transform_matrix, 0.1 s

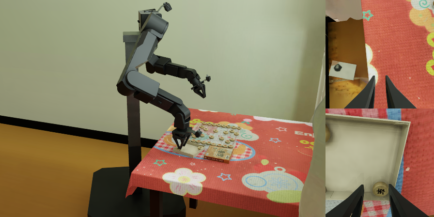R 229 -450 33, -1 0 -100, -62 -79 1, 37. L 472 104 111, 47 -31 -83, -54 -84 0, 16. Base. Camera -50 -1969 797, 11 93 -34, 99 -12 0
right matrix: 0.786 -0.618 -0.010 0.229 -0.618 -0.786 0.001 -0.450 -0.009 0.006 -1.000 0.033; gripper: 0.037
left matrix: 0.696 -0.543 0.470 0.472 -0.448 -0.840 -0.307 0.104 0.561 0.003 -0.828 0.111; gripper: 0.016
base: 0.000 0.000 0.000

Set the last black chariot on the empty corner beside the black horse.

right matrix: 0.799 -0.601 0.006 0.232 -0.601 -0.799 0.005 -0.448 0.002 -0.007 -1.000 0.033; gripper: 0.036
left matrix: 0.696 -0.543 0.469 0.472 -0.449 -0.839 -0.306 0.104 0.560 0.002 -0.828 0.111
